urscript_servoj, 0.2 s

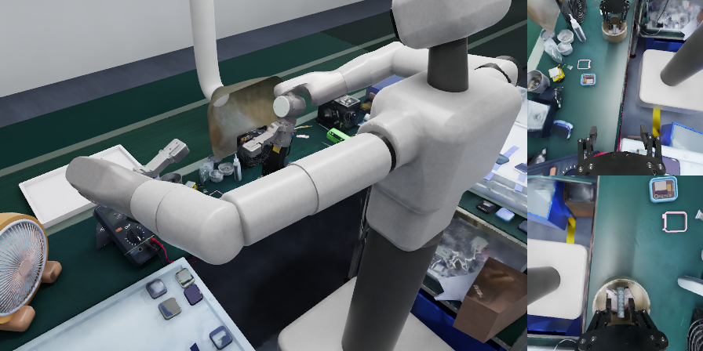R joints 80 5 -105 -69 45 42 40, 411 91 39, -3 31 -95, 99 10 0, 27. L joints -110 87 126 -75 -42 -11 -80, 356 430 151, 11 -61 -79, -99 -16 -1, 70. Camera -321 717 847, 60 -49 -63, -63 -77 0
servoj([1.3936, 0.0814, -1.8331, -1.2055, 0.7931, 0.7302, 0.6967]) # right
rq_move(157) # right
servoj([-1.9232, 1.5235, 2.1946, -1.3130, -0.7246, -0.1875, -1.3896]) # left
rq_move(2) # left

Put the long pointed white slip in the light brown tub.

servoj([1.4420, 0.1395, -1.8158, -1.2521, 0.8146, 0.7881, 0.7099]) # right
rq_move(127) # right
rq_move(1) # left
